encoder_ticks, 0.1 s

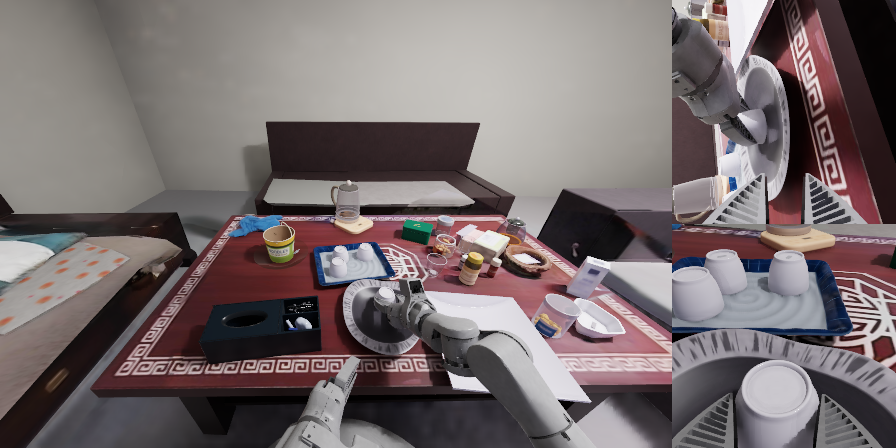R joints -61 -24 -10 -129 35 -54 -20, 566 -143 41, 81 18 -56, 21 -98 -2, 62. L joints 63 52 78 -146 99 57 -32, 322 -17 86, 82 -38 -43, -38 18 -91, 27. Base. Camera 36 24 624, 87 0 -50, 1 -100 1
1353,1776,1932,577,2450,1432,1819,62,2760,2635,2939,387,3174,2699,1689,27,0,0,2048

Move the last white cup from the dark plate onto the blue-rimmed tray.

1354,1780,1941,558,2459,1406,1811,58,2760,2635,2939,387,3174,2699,1689,28,0,0,2048
